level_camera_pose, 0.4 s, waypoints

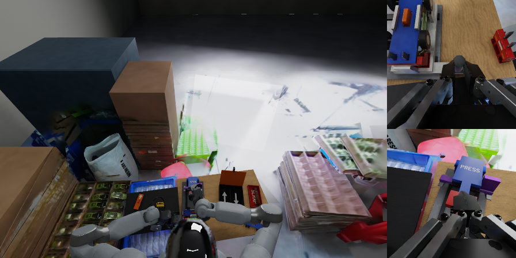R -12 1187 563, -20 71 68, 96 -1 29, 0. L -76 1331 379, 64 77 2, 3 0 -100, 16. Camera 1436, 0 71 71, 100 0 0
R497797391480571568596499529000 L481833345564577502503500400016

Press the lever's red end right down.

L481833353564577502503500400007
